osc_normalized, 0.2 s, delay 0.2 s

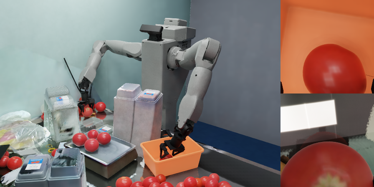R 386 -428 45, 10 23 -97, 98 -18 6, 70. L 541 424 74, 8 -41 -91, -94 27 -20, 89. Base. Head 0 54. Camera 1649 1140 913, -73 -60 -34, -63 77 0

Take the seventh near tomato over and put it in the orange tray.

[-0.006, 0.020, 0.191, 0.014, -0.002, 0.015, -0.32, -0.050, 0.061, 0.211, -0.014, 0.022, 0.018, -1.00, 0.000, 0.000, -0.001, 0.000, 0.000]
